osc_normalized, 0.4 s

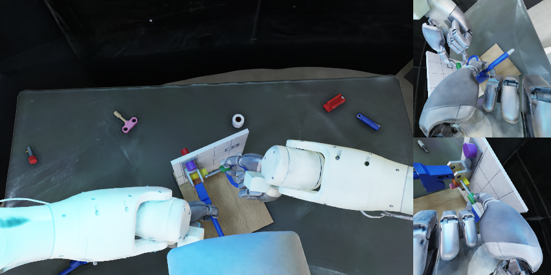R 401 -14 160, 31 86 -41, 44 26 86, 14, tips -39 -85 195, -36 -104 194, -20 -77 98, -1 -80 91, 17 -86 81. L 287 27 164, 2 -87 -50, -28 48 -83, 10, tips -40 89 191, -41 106 191, -20 75 101, 1 78 94, 18 84 83. Camera 176 51 1037, 33 -2 -94, -6 -100 0

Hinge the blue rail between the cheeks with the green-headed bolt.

[0.000, 0.000, 0.000, 0.000, 0.000, 0.000, 1.00, 0.000, 0.000, 0.000, 0.000, 0.000, 0.000, 0.000, 0.000, 0.000, 0.000, 0.000, 0.000, 0.000, 0.000, 0.000, 0.011, 0.003, -0.005, -0.014, 0.010, -0.002, 1.00, 0.000, 0.000, 0.000, 0.000, 0.000, 0.000, 0.000, 0.000, 0.000, 0.000, 0.000, 0.000, 0.000, 0.000, 0.000]
